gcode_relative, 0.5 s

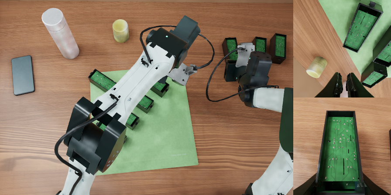R 487 -275 26, 79 3 -61, 4 -100 0, 40. L 409 16 151, 35 16 -92, -88 39 -26, 4. Camera 45 49 863, 35 -1 -94, -2 -100 1

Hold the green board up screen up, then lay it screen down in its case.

T1 G91 G1 X-5.0 Y10.0 Z49.7 A-6.4 B-9.5 C6.8 S29.3
T2 G91 G1 X-7.7 Y-4.0 Z22.7 A-11.9 B-8.4 C14.8 S2.6
